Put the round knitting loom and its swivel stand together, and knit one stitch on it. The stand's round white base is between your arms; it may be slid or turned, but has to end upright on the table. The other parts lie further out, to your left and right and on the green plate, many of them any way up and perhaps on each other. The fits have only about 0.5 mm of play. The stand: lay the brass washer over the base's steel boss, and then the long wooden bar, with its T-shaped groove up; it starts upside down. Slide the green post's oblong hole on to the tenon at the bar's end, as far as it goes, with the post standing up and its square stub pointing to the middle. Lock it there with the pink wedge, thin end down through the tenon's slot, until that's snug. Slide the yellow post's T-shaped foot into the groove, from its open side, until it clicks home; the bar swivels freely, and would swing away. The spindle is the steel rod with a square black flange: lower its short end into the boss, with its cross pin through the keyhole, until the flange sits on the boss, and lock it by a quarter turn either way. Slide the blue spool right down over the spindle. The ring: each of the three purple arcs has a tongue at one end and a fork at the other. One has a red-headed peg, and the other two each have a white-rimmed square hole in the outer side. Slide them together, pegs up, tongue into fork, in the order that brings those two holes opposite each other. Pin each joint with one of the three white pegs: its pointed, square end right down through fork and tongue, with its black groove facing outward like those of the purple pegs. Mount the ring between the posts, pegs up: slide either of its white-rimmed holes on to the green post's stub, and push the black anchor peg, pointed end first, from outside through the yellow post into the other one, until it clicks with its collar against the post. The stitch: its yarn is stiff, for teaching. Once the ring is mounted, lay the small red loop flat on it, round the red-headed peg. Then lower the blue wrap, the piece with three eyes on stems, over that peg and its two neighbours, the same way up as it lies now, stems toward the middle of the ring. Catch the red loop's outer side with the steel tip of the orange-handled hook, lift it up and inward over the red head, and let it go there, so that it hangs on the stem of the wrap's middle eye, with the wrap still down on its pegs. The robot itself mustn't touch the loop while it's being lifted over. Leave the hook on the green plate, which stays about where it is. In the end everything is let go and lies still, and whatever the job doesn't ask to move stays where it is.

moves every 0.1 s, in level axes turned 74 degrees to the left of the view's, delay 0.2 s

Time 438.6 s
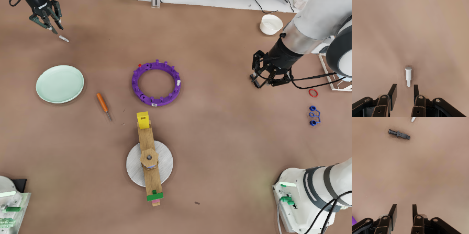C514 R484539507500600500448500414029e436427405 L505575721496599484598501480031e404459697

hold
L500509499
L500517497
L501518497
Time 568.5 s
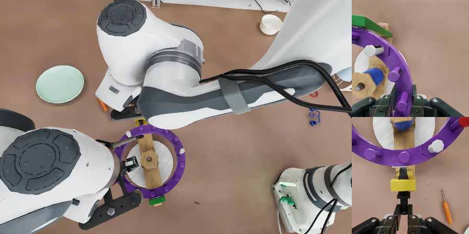C514 R435549599508599506451499587016e433435484 L381553593507600498436506577025e310425671

R490504489499501499490 L502500502
R490504489 L502500502
R490504490 L502500502
R493504491 L502500502
R496504493500500498490 L502500502
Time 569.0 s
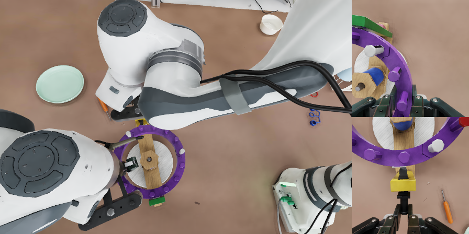C514 R435548599509599506452499588016e433435484 L381553593507600498436506577025e309425671

R496504494 L502500502
R496504494 L502500502
R496504493 L502500501
R496503493 L502500501
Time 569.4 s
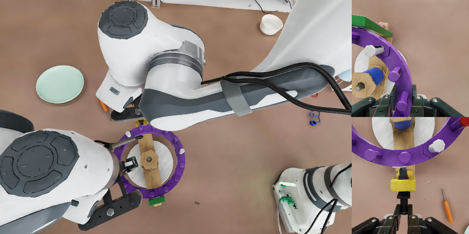C514 R435549599509599506452499588016e433435484 L381553593507600498436506577025e309425671

R495503493 L502500501
R496503493 L502499501
R496503493 L502499501
R495503493 L502499501
R495503493 L502499501
R495503493 L502499501
R495503493 L502499501
R495503493 L502499501
R495503493 L502499501
R495503493 L502499501
R495503493
R495503493
R495503493
R495503493
R496501496499499499490
R498500498499498499490
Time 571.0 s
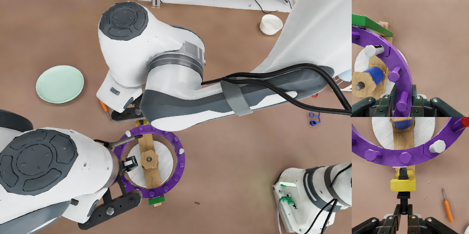C514 R436549599510599506452499588016e433435484 L381553593507600498436506576025e309425671

R499499501498497499490
R500498502498496499490
R501498503498496499490
R502498504498497499490
R503498504498497499490
R503498504498497499490
R503498504498497499490
